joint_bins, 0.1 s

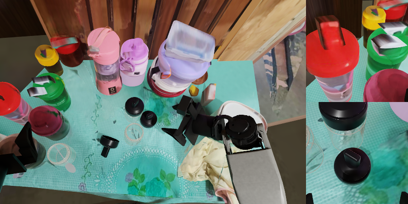R joints 15 -10 -2 109 29 -27 64, 454 -147 103, 42 60 -68, 82 -57 0, 78. L joints -31 3 4 -125 4 27 1, 438 259 191, 92 2 -40, 2 -100 0, 89. Camera 309 18 646, 35 -20 -92, -13 -98 16

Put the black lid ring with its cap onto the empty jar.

127 129 129 126 128 129 127 222 128 128 128 128 128 128 128 253
